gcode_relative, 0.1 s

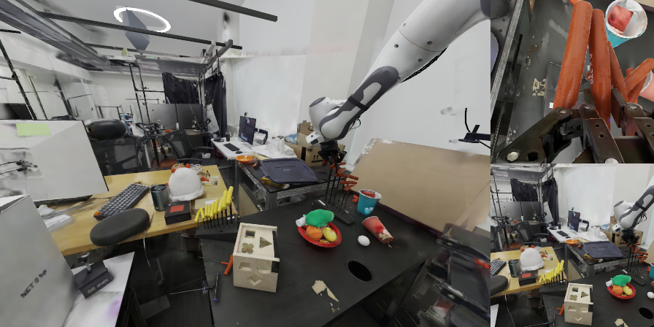R 588 -297 285, -20 -45 -87, -98 16 14, 19. Camera 325 529 564, 71 -61 -35, -65 -76 1

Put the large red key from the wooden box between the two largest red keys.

G91 G1 X0.0 Y0.0 Z0.0 A0.0 B0.2 C0.0 S0.0
